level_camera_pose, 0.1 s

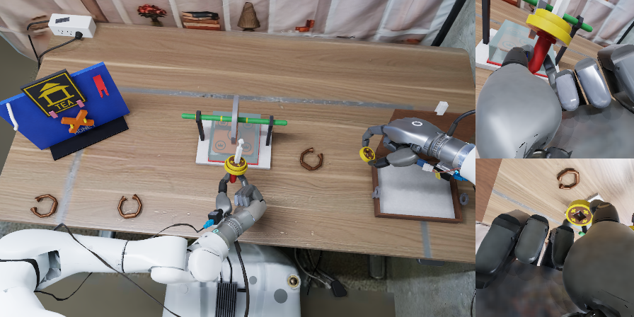R 320 811 354, -32 94 -7, 9 -4 -99, 34, tips -62 -142 232, -61 -189 232, -28 -136 138, -7 -141 132, 7 -153 121. L -12 913 339, -20 -7 98, 94 28 21, 15, tips -61 155 218, -62 181 219, -32 148 126, -15 158 120, 5 161 111. Camera 1036, 0 92 39, 100 0 0
R580703339468594493509496401034t500500500i500500500m500500500r500500500l500500500 L497728335480493598594528521015t500500500i500500500m500500500r500500500l500500500

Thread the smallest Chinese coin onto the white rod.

R566694340462592488513492401000 L497728335481493598594528521000
